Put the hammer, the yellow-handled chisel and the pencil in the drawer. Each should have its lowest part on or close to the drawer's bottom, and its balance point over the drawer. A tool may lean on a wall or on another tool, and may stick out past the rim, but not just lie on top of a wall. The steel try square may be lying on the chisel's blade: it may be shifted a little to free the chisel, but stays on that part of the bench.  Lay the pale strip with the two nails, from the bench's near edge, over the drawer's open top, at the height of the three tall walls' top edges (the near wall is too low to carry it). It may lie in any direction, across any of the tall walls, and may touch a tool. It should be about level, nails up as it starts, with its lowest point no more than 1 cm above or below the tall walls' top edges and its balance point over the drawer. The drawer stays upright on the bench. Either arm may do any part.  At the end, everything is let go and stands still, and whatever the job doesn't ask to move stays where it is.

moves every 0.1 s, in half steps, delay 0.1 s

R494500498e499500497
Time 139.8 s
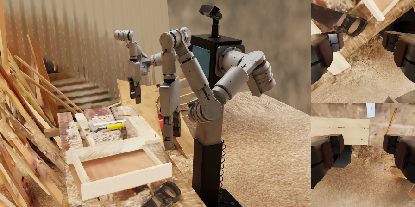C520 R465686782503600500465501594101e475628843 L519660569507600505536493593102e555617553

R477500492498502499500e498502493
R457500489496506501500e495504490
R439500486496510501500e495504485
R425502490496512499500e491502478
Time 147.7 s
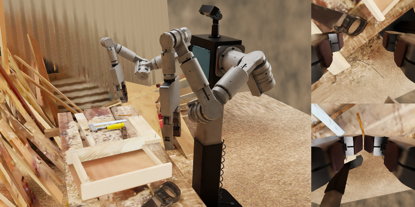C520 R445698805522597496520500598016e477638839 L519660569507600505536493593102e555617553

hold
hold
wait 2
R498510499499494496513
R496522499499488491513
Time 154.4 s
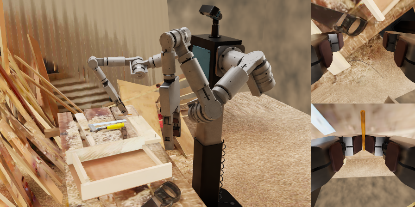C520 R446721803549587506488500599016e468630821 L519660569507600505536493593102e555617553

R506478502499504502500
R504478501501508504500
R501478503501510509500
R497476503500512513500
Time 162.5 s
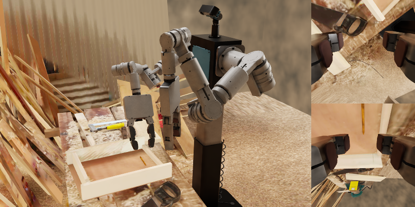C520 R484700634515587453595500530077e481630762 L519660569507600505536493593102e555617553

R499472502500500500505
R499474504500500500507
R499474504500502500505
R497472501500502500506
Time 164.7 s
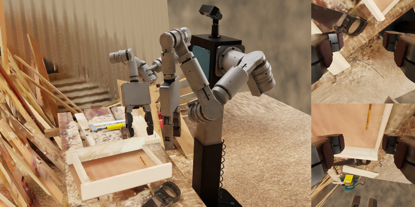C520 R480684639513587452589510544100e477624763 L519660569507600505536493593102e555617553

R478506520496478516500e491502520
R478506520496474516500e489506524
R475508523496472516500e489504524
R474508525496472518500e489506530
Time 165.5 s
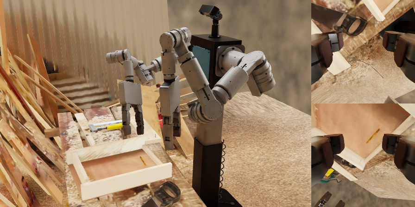C520 R471687648510587451556536575100e472626774 L519660569507600505536493593102e555617553

R473512533496464522500e490506535
R473512535496464522500e490506535
R474510535496464522500e491506537
R476512538497464525500e491504537
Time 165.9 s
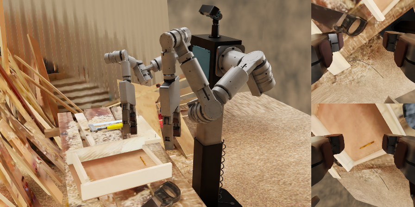C520 R465689655509587451525545586100e470627781 L519660569507600505536493593102e555617553

R477514539497462525500e493504538
R477514539498462523500e493506538
R477514539498462523500e494504540
R481514540497462525500e493504542
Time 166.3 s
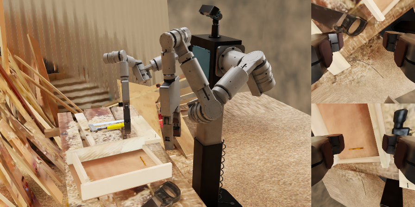C520 R461691663507587452488549587100e469628789 L519660569507600505536493593102e555617553

R481514542497462525500e495506543
R482514543498460523500e496504541
R483514541498462523500e496502539
R485514541498462523500e498502540
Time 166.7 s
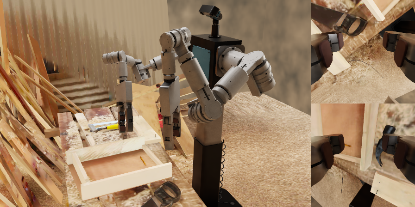C520 R457694672506588452453545576100e468629797 L519660569507600505536493593102e555617553

R487514542499462521500e499502538
R487514542501464522500e500502536
R489514541501464522500e500500534
R493514538500464519500e500500536
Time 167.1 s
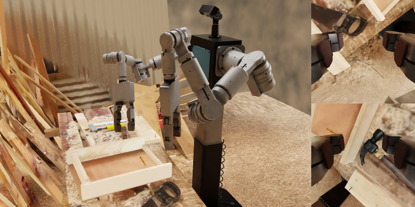C520 R455697680505588453426534557100e467629805 L519660569507600505536493593102e555617553

R493514538500466519500e502500535
R493512538500468519500e502502535
R493512536500468517500e502500530
R494512534501470515500e502500529
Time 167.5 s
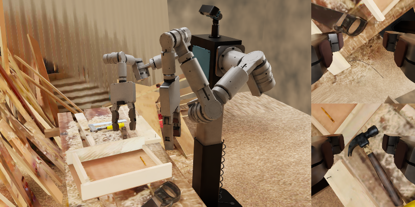C520 R453700688504589454409522534100e468629813 L519660569507600505536493593102e555617553

R497512533499472515500e502500529
R497510531500472513500e502500529
R498510529502476513500e503498522
R497508525500478513500e503498522
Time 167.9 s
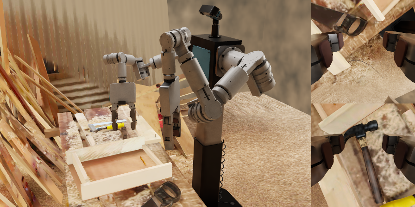C520 R453702695505589455401511512100e468629818 L519660569507600505536493593102e555617553

R499508525500478511500e503498520
R498508523501482509500e503498516
R500506517500486506500e503500514
R501506515501488504500e502500511
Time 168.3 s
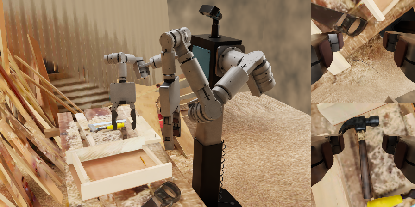C520 R453703700504590456400503497100e469629822 L519660569507600505536493593102e555617553

R500504511501490504500e501498509
R499502508501494504500e502500507
R500502506e501500504
Re501500503
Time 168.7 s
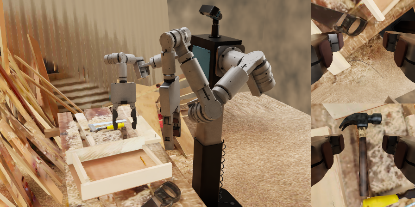C520 R453704702504590457400500490100e469629824 L519660569507600505536493593102e555617553

hold
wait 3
R500510494500498500492
R502518490500498500492
R502522490500498500496
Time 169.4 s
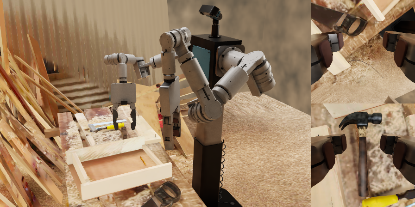C520 R453705701504590457401500489091e469630824 L519660569507600505536493593102e555617553

R504522489500498500493e514536479
R504522489e517540476
R508520484499498497493
R504522489500498500487
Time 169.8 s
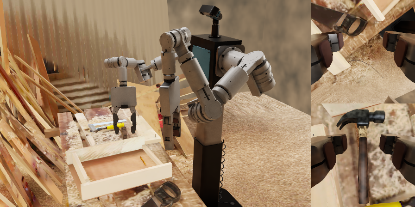C520 R453711699505590457401500488084e472635820 L519660569507600505536493593102e555617553

R502524490500500500494
R503524492e513526488
R503524492e516528486
R505522491498500499493
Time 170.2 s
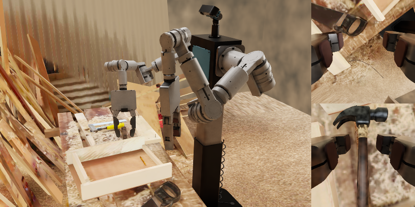C520 R454716698505590457401500487072e473638818 L519660569507600505536493593102e555617553

R504522495500498500493
R501518496
R501514498
R500508500500500500460e510516495
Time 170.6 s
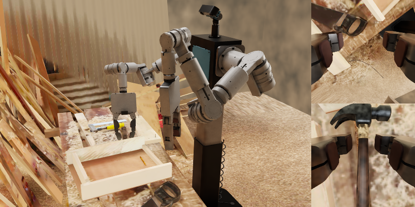C520 R454719696506590457401500487064e475641817 L519660569507600505536493593102e555617553

R501502498500500500460e509516493
R504498495498500499482
R501498496500500500491
R500500494
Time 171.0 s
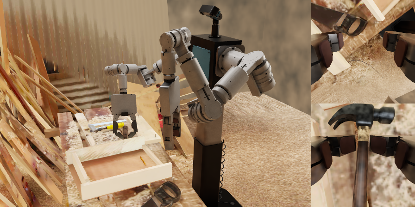C520 R454721697506590457401500487009e476643816 L519660569507600505536493593102e555617553

R500500487
R500500487
R502498490
R501498496498500499496e506512494
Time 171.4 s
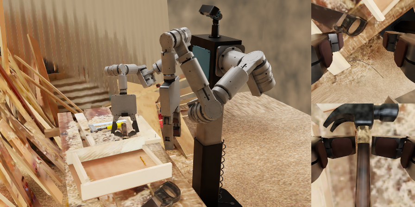C520 R454721695506590458401500487004e476643814 L519660569507600505536493593102e555617553

Re508512496
hold
hold
hold
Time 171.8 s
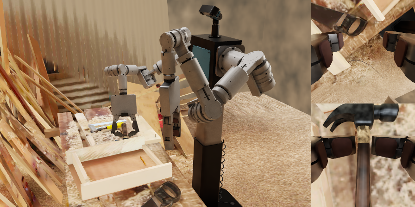C520 R454721695506590457401500487004e476644814 L519660569507600505536493593102e555617553

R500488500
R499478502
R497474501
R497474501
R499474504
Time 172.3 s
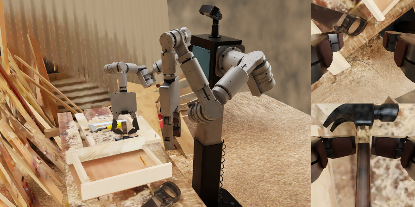C520 R454717695506590457401500487004e475643813 L519660569507600505536493593102e555617553

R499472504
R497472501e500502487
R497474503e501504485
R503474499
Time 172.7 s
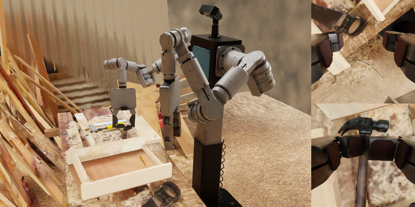C520 R454711695506590457401500487000e474642813 L519660569507600505536493593102e555617553

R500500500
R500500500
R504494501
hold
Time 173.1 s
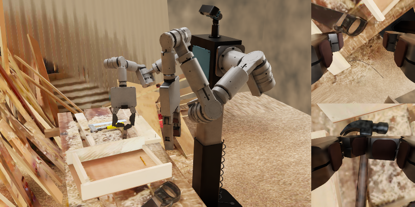C520 R454709695506590457401500487000e474642812 L519660569507600505536493593102e555617553

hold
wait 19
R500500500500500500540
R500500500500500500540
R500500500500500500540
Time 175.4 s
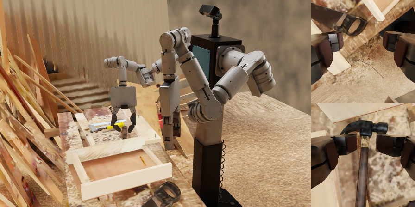C520 R454709695506590457401500487033e474642812 L519660569507600505536493593102e555617553

R500500500500500500540
R500500500500500500540
R500500500500500500526
R500500500500500500509
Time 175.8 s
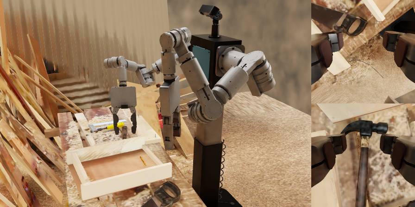C520 R454709695506590457401500487096e474642812 L519660569507600505536493593102e555617553

hold
hold
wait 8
R496510505500504500488
R493518512500508500488
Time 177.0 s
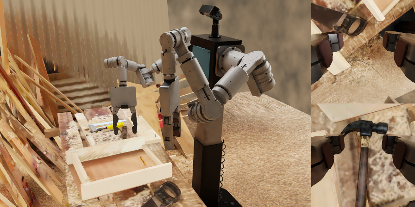C520 R454709695506590456401500487095e474642812 L519660569507600505536493593102e555617553

R496514511
R495514507502504501489
R496516505502506501489
R498514506e513518500
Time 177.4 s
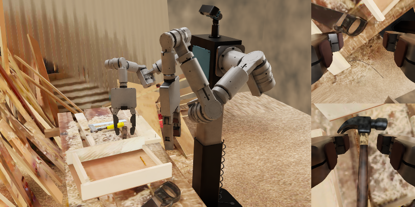C520 R453711697504590457400500492076e476644814 L519660569507600505536493593102e555617553

R498508506500502500500e511516498
R501508498498502499495
R501512498500502500494
R500512500
